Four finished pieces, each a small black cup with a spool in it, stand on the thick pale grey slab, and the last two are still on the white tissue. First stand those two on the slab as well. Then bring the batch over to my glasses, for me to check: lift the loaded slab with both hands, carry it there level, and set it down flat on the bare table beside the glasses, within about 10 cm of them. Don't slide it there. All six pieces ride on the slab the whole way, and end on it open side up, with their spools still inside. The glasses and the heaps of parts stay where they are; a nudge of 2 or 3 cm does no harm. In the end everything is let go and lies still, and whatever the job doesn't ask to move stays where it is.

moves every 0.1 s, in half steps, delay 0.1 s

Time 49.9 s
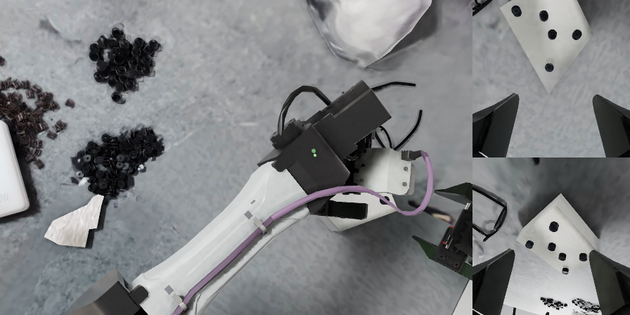C572 R635654252514598516458521412086 L583651268571568485483497402086

L500504500
L500506500
L498504501
L500504500
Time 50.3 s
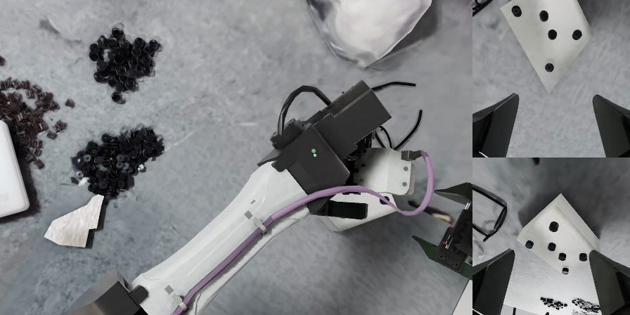C572 R635654252514598516458521412086 L583651268571568485483497402086

done
